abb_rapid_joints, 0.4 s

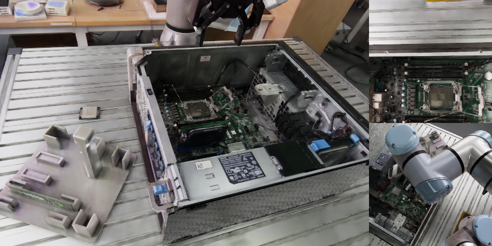R joints 63 -112 124 -99 -93 -26, 337 -36 237, -3 -2 -100, 2 100 -2, 87. Camera 760 -284 489, -62 30 -73, 30 95 13
MoveAbsJ [62.7,-111.9,123.6,-99.4,-92.8,-25.9], vmax, fine, tool0;
g_MoveTo 87.1;

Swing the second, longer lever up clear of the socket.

MoveAbsJ [54.7,-99.5,130.0,-113.1,-83.3,-35.3], vmax, fine, tool0;
